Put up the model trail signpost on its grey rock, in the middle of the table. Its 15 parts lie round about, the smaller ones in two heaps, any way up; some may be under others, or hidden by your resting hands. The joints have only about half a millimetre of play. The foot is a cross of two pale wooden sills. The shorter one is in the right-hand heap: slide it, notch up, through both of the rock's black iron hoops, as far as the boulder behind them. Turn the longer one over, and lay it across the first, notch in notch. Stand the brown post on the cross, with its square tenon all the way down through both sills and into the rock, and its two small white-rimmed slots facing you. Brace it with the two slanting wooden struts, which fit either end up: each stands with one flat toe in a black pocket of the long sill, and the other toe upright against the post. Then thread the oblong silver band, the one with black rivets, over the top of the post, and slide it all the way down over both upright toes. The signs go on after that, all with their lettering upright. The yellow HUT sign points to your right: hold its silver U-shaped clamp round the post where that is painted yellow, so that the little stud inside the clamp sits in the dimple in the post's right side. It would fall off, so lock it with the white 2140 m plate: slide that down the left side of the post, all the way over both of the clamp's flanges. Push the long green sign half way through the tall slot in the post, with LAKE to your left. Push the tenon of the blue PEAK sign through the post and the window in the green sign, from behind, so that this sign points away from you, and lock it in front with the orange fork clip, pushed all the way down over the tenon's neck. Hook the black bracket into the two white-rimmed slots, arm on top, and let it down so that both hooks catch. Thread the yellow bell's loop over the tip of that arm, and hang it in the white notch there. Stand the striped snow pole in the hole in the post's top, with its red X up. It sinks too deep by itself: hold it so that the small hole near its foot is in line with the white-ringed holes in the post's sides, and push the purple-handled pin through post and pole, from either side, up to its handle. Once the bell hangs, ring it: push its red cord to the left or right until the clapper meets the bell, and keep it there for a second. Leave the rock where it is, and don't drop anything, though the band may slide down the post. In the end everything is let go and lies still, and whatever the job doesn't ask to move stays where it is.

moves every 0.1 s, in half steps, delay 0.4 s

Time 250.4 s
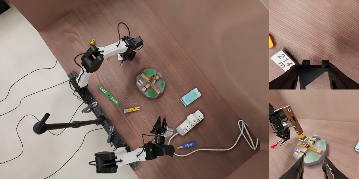C582 R538797249514519597592534480024 L486845355494600501590506456042

L519510473496492496490
L515514477496492496490
L513518477496494496490
L511516477494494498490
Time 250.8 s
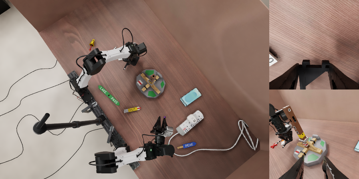C582 R538797249514519597592534480024 L491846348495600502590505457042

L507508484494494498490
L509508489496496496490
L512510491498496494490
L511512489498496494490
